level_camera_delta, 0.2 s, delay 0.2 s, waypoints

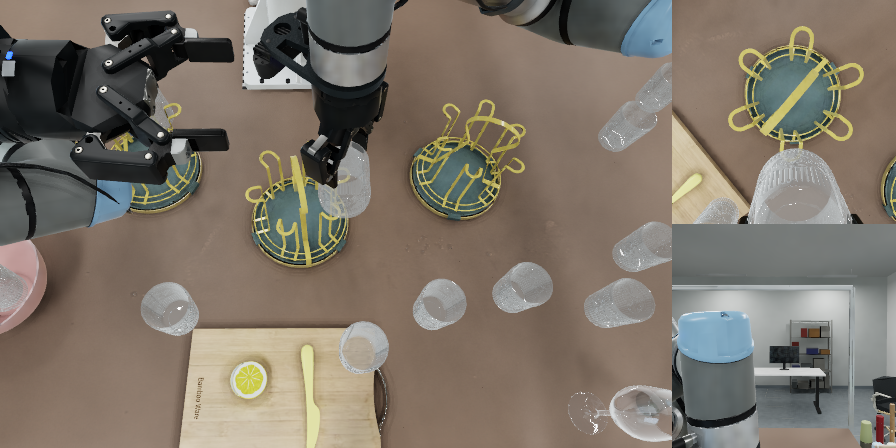R -65 276 235, 100 0 5, 5 0 -100, 88. L 44 493 310, 6 100 -5, 59 1 81, 67. Camera 815, 6 91 41, 100 -7 0

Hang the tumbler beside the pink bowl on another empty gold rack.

R500500500500500500500 L494520503500500500459
